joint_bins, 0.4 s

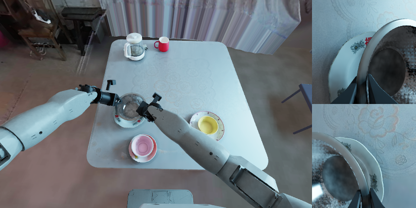R joints -22 -12 54 83 -98 -6 -59, 553 114 107, 46 24 -85, -38 -82 -43, 13. L joints 39 51 -68 -74 76 36 16, 614 260 104, 28 -54 -80, -38 -82 42, 13. Torso joints -142. Base. Head 0 60. Camera 163 62 866, 50 -1 -87, 1 -100 2

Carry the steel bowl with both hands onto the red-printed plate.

128 135 132 118 131 133 132 0 126 130 125 136 124 123 138 0 128 128 128 128 128 128
